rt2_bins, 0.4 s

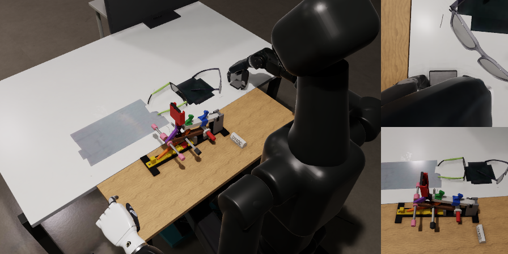R 603 -316 8, -5 26 -96, 99 16 -1, 63, tips -31 70 171, -33 148 178, -33 99 117, -52 101 114, -69 103 109. L 277 397 163, 78 -40 -49, 63 45 64, 28, tips -7 87 173, -7 136 185, 6 98 122, 25 101 123, 44 103 122. Camera -267 552 1054, 55 -39 -74, -58 -81 0

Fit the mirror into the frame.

0 128 128 128 129 127 126 189 128 133 128 128 123 128 128 128 128 128 128 128 128 128 128 128 128 128 128 128 128 169 128 128 128 128 128 128 128 128 128 128 128 128 128 128 128
